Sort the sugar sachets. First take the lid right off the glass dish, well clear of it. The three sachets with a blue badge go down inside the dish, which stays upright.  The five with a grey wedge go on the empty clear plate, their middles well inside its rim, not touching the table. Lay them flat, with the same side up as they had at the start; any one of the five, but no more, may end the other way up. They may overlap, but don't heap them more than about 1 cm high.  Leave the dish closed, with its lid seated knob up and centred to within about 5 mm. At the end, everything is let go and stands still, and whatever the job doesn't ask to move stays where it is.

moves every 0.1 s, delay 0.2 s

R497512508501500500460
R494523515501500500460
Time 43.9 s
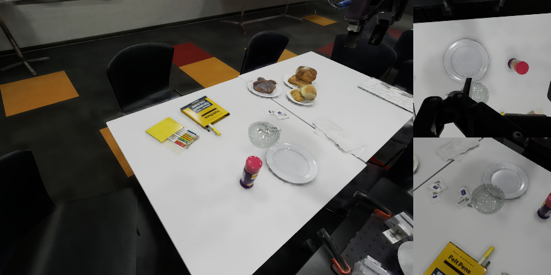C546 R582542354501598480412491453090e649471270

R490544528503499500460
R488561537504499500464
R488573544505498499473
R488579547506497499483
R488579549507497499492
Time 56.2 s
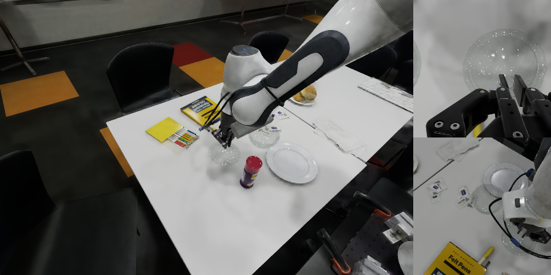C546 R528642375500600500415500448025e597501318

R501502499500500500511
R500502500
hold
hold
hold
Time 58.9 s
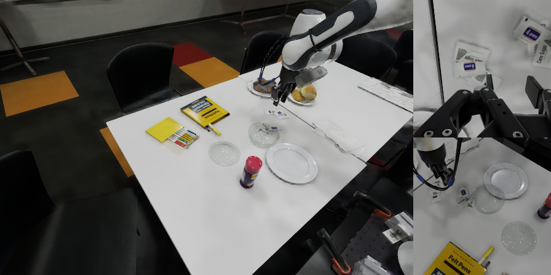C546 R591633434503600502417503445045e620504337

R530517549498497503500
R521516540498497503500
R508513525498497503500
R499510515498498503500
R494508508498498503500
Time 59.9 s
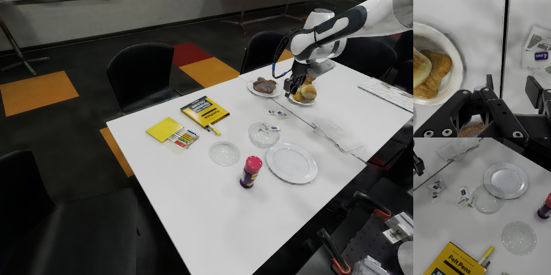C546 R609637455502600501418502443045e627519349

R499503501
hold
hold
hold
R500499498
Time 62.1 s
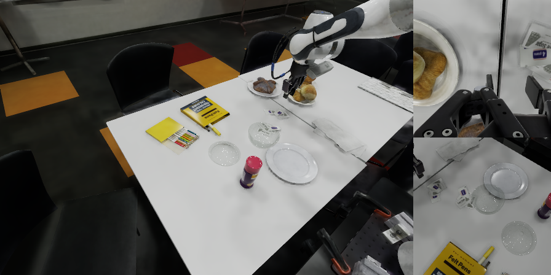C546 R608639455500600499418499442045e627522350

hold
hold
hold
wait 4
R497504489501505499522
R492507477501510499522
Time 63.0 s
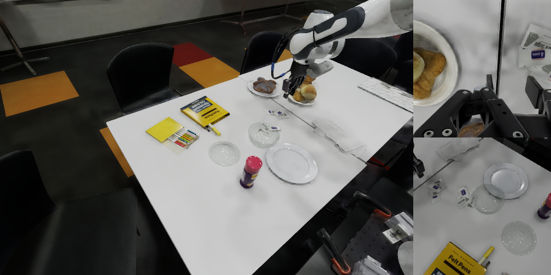C546 R608639455500600499418499442045e627521349

R487510462501518499519
R484511452501523499510
R486508453501521500500
R490505458501517500500
R497500473500511500500
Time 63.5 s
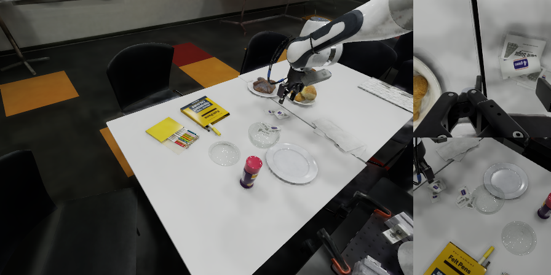C546 R602644444500600499409500459067e624516346

R502497486500507500500
R504495496501504500500
R503496501
R501497502
R499498502
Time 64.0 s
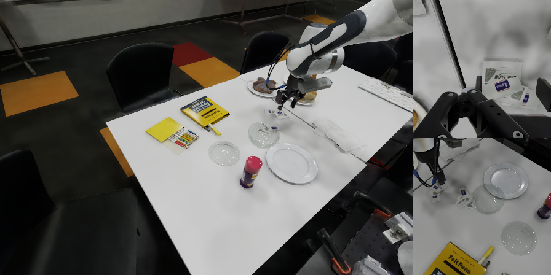C546 R602644437501600499406500467067e622511343

R499499502
R499499502
hold
hold
hold
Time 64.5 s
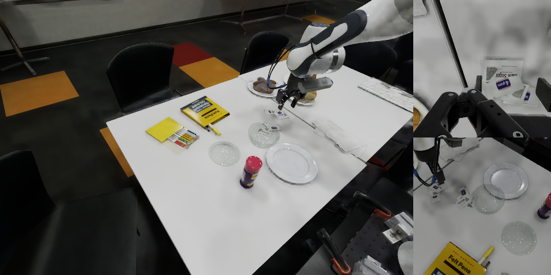C546 R601643437500600500405500468067e622510343

hold
R501511501
R501519502
R501525502
R500528503
R500527504
R499524505
R498520507
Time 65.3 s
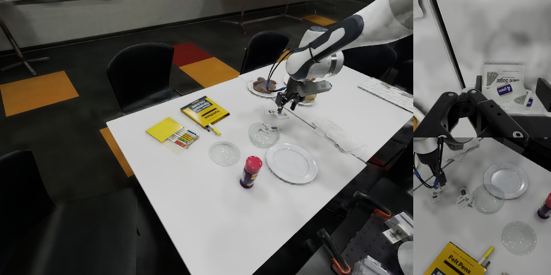C546 R602648436501600500405501468067e621512343

R498518508
R497517508
R497517508
R497516508
R497515509
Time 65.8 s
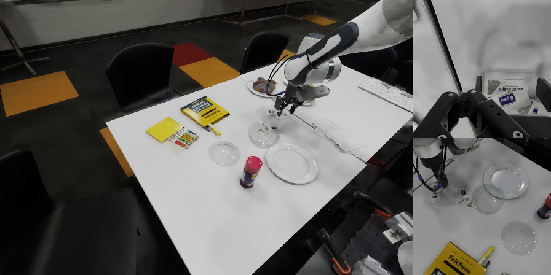C546 R602652435501600500405501468067e621514345

R497512509
R497510509
R497509508
R497509508
R497509508
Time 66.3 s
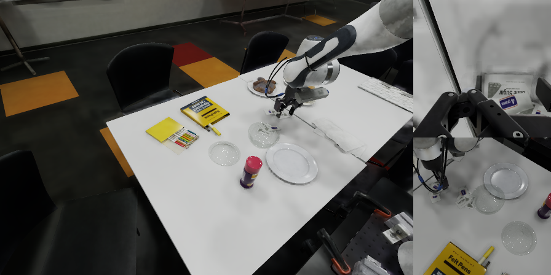C546 R602654436501600500405501468067e621516345

R497509507
R498507505
R499504503
hold
hold
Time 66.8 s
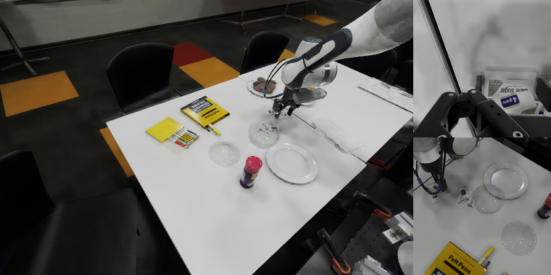C546 R602656438501600500405501468067e620518347

R500499497
R500499497
R500499497
R500499497
R500499497
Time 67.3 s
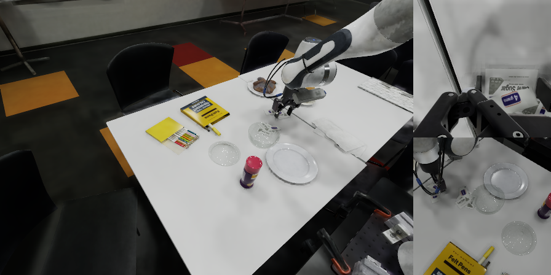C546 R602656438500600500405500468067e621519347

R500499497
R500498497
R500497497
R501497497
R501497497
R501497497
R501497497
R501497497
R501497498
R501497498
R501497499
R501497499
R501497499
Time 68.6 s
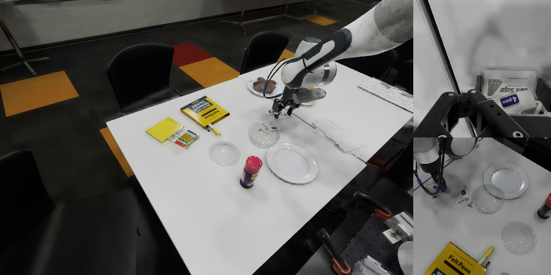C546 R601656438500600500405500468067e621519347

R501498499
hold
hold
hold
hold
hold
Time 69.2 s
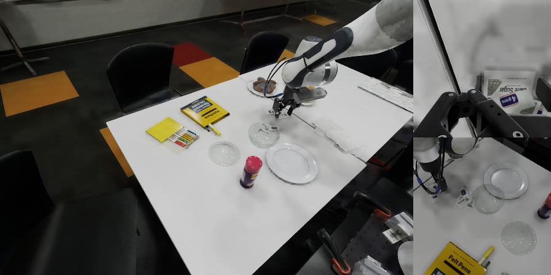C546 R602656437500600499405500468067e621518346

hold
R500500502501499500460
R500500502501499500460
R500500502501499500460
R500501502500500500460
R500501501500500500460
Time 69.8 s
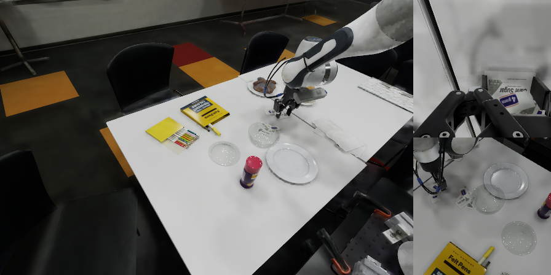C546 R602655437500600499406500467056e621518346

R500501501500500500460
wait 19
R500492501
R500484501
R499467492
R499452481500501500490
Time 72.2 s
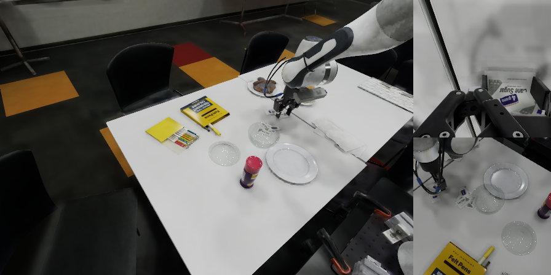C546 R601655438500600500406500467056e621516346

R497449453499506500490
R495451427498510499490
R493461406498516499490
R492469396499520499490
R494474392500523499490
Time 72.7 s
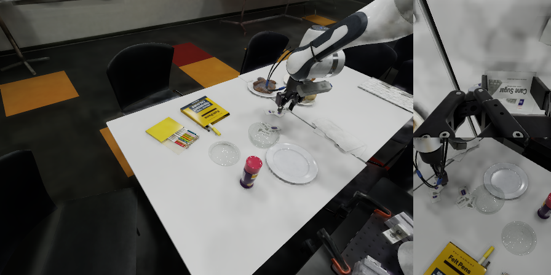C546 R598643429499600500404499472056e621505338

R497476392500525499490
R498476394500526500490
R499475397501526500490
R499481400501524501490
R499488403501522501490
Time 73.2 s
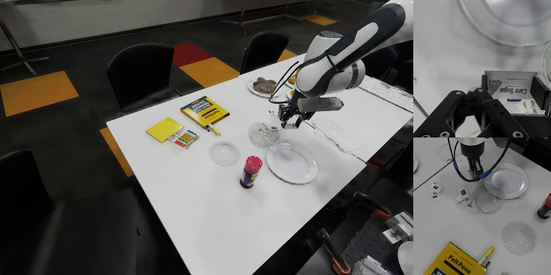C546 R594639398501600499400501495056e619490323

R501508423501517501490
R503526443501513501490
R505534467501509501490
R506538484501507501490
R505532495501506500490
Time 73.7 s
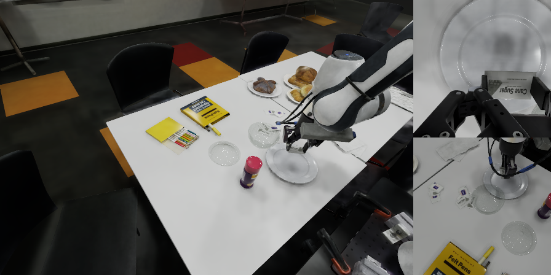C546 R591643368501600499401501513056e618484312

R504525499500505500490
R503516502500504501490
R501509504500504501490
R501503504501503501490
R502500503501503501490
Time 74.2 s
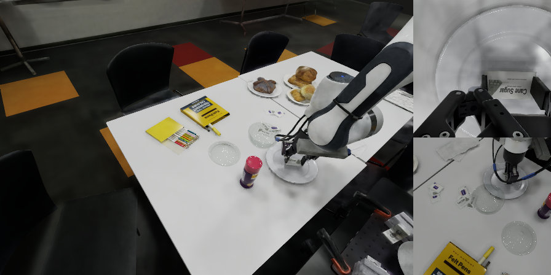C546 R592652366501600499401501516056e614489318

R502499502
R502498501
R502498501
R502499501
R502499500
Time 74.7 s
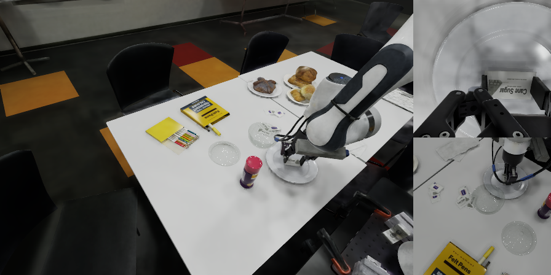C546 R592653366501600500402501518056e614489319

R502499500
hold
hold
hold
R500499498
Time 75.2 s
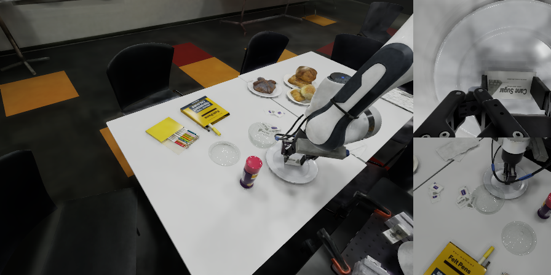C546 R592653367500600500402500519056e614489319

R500499498
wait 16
R500500500500500500514
R500500500499500500508
R500500500499500500508
hold
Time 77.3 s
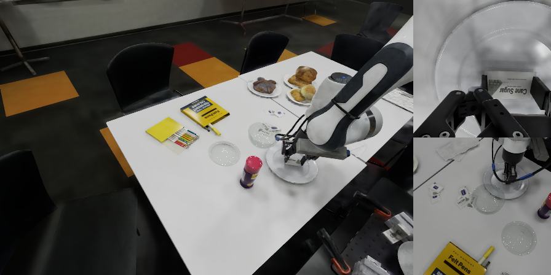C546 R592653367500600500402500519062e614489319

hold
hold
hold
hold
hold
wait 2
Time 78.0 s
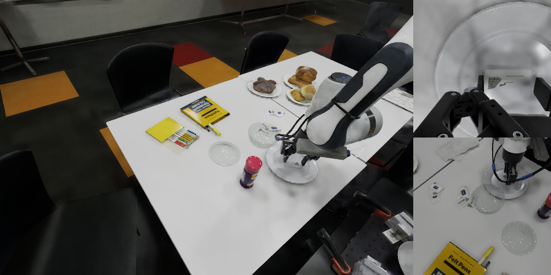C546 R592653366500600500402500519063e614489318

R499487501
R499474501
R500454509501510500500
R501438517501521499500
R501446534501534499500
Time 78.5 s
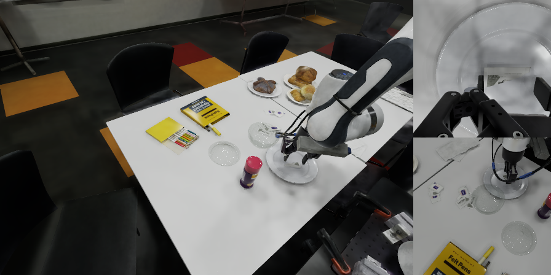C546 R592648367500600499402500520063e617486316

R500460549501543499500
R502483560501549498500
R503502566500552497500
R502514569500553497500
R501522573500553496500
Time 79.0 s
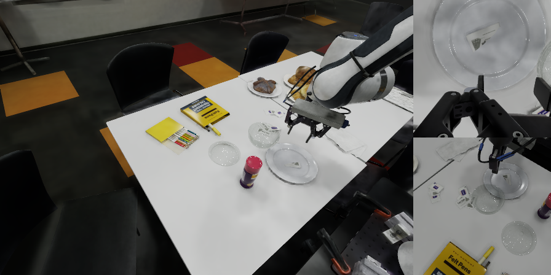C546 R593631383497600499425498566063e621482310

R500526572500547496500
R500526570500541495500
R500524559500531495500
R500521550500523496500
R501518534500514496500
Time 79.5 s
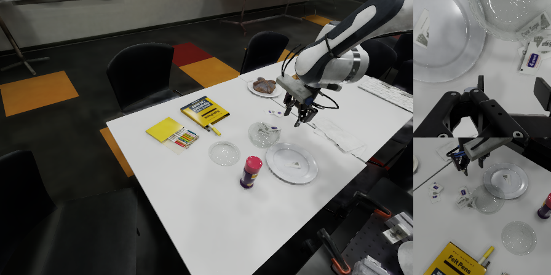C546 R593633404497600499468500595063e615489319

R502515522501509496500
R502513513501505497500
R502512507501504497500
R502511505501503497500
R502510505501503497500
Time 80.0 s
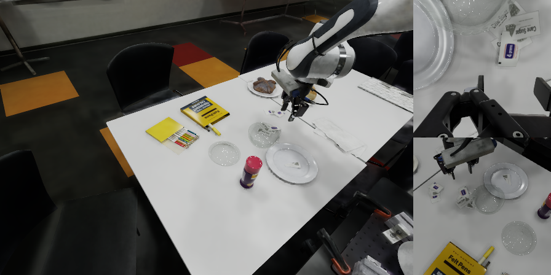C546 R592635413498600499481500598063e611495325

R502510505501502497500
R502507505501501497500
R501504504
R500501502
hold
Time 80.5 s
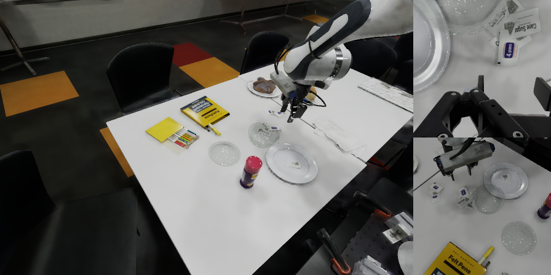C546 R593638414500600499484501599063e609497326

R501498500
R502498500
R502498500
R501499499
R501499498
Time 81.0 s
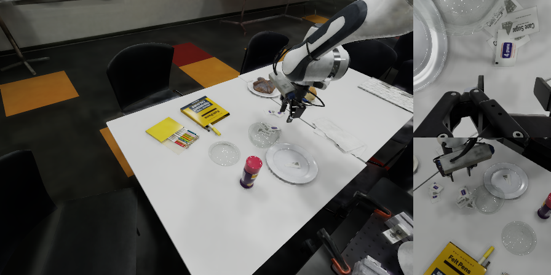C546 R593638415501600500484500599063e609498326

R500499498
R500499498
R500499498
R500499498
R500499498
R500499498
R500499498
R500499498
R500499498
R500498499
R499498499
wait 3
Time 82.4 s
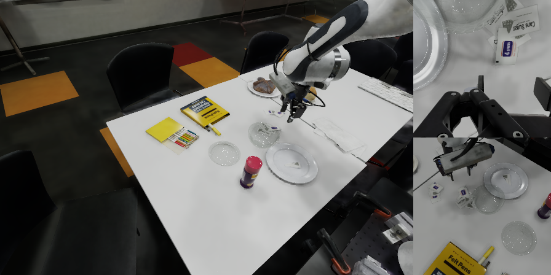C546 R593638415501600500484500599063e609498326

hold
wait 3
R496508501500501500481
R492516502500501500481
R488524503500501500484
R487531505500501500494
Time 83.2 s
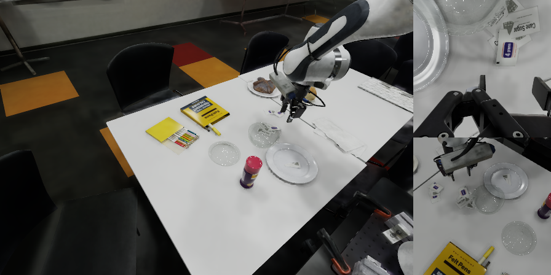C546 R592638414500600500484500599050e609498326

R486534507
R486533509500502500500
R487529511
R491526511
R493523511
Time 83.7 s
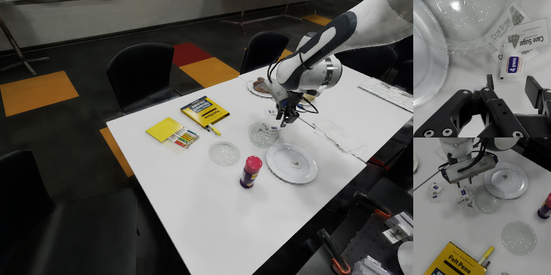C546 R589645412501600499484501599044e607501328

R496521510
R496520510
R496519509
R496519509
R496517508
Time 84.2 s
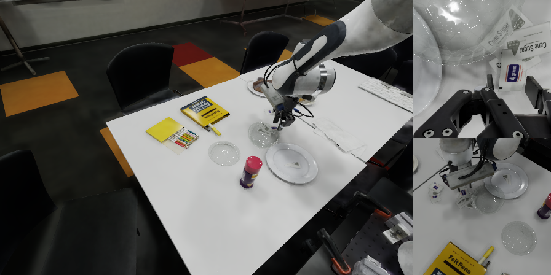C546 R588650413501600499485501599044e605505330

R496516508
R496514508
R496512508
R496511508
R496510507
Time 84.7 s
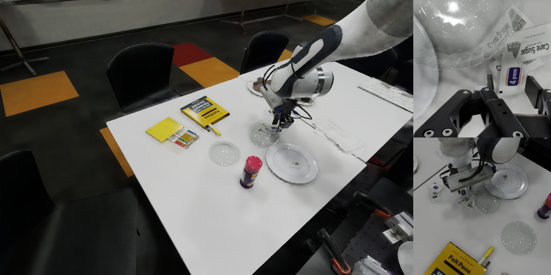C546 R588652413501600499485501599044e604507331

R497509506
R499507504
R500504503
hold
hold
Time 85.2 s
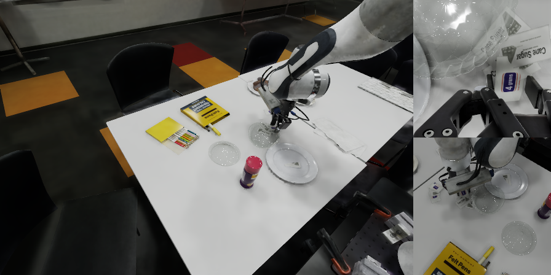C546 R586655415500600499486501599044e603509333

R502501499
R502500499
R502500499
R502500499500500500460
R502500499500500500460
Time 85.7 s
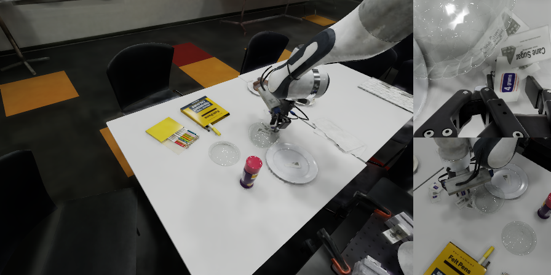C546 R586655415500600499485500599044e603510333

R502500499500500500460
R502501498500500500466
R502501498500500499466
R502501498500500499466
R502501498
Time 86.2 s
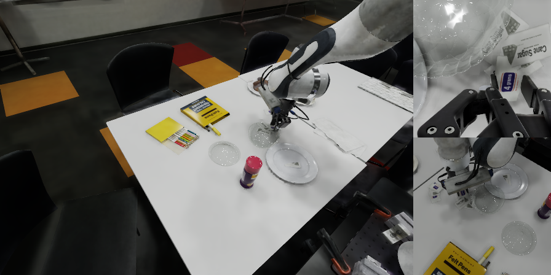C546 R586655416500600500485500599035e603509332

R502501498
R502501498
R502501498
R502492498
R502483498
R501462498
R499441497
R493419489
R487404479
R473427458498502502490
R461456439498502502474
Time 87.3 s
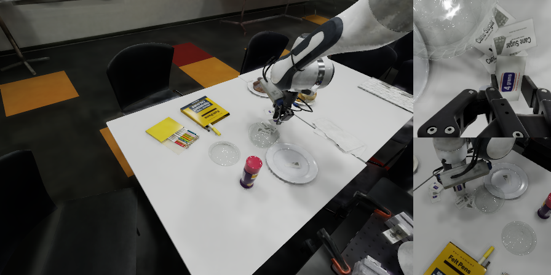C546 R586640418502600502484499599026e603503327

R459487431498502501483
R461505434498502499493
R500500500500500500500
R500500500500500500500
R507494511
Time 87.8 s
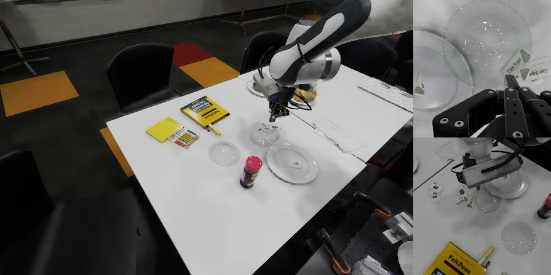C546 R572635399501600499483501599000e604494317

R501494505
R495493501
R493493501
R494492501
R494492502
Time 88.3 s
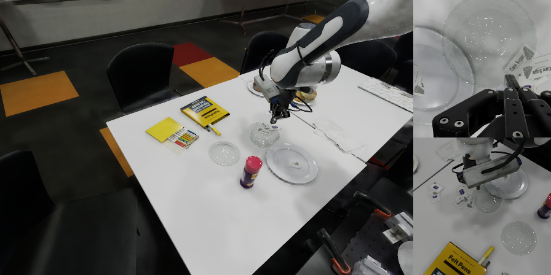C546 R576635402501600499485501599001e604494317

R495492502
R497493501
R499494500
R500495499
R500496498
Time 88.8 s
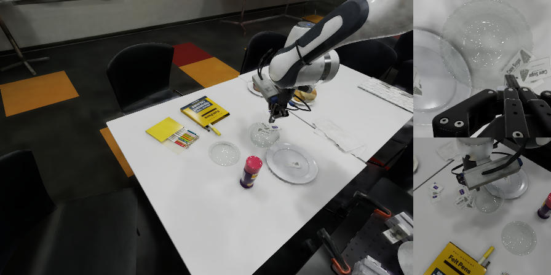C546 R574634403500600500483500599001e604494317

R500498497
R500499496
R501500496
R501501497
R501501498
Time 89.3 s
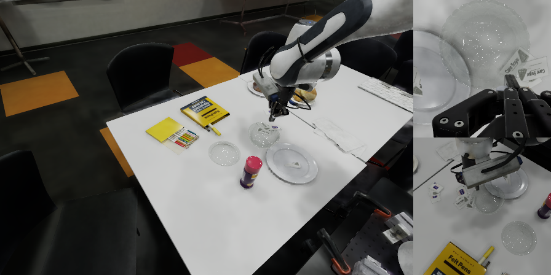C546 R574633403500600500484500599001e605493317

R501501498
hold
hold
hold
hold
